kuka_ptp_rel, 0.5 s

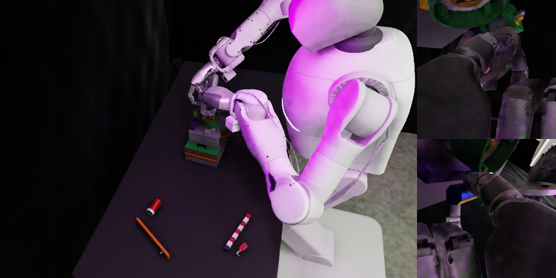R joints 97 -44 -22 99 -44 -7 -20, 469 -33 179, -16 63 -76, -95 12 30, 15, tips -45 -82 197, -44 -104 196, -28 -77 98, -6 -78 91, 12 -85 82. L joints 33 -37 40 123 -146 26 -40, 446 31 220, 54 -15 -83, 84 2 54, 4, tips -41 90 190, -42 101 190, -26 79 99, -6 81 93, 13 87 83. Camera 227 890 994, 16 -67 -72, -97 -22 0

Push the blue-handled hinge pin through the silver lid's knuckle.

R: PTP_REL {A1 -0.29, A2 5.45, A3 2.61, A4 -12.94, A5 17.00, A6 18.98, A7 -3.41}
R: GRIP(0.0)
L: GRIP(0.0)
